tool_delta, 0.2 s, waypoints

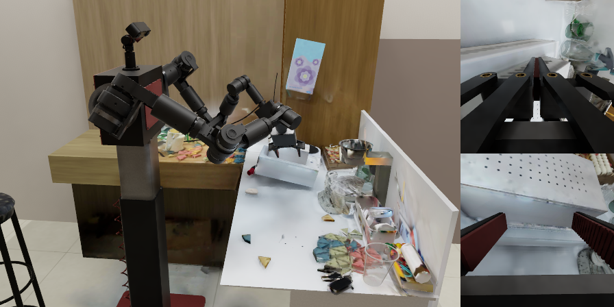R 259 592 1600, 25 73 64, 97 -13 -23, 86. L 282 570 1710, 60 76 -24, 75 -64 -18, 0. Camera 745, 0 34 94, 100 0 0

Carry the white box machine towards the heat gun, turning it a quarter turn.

R510503495499502499499 L493506495499498500500
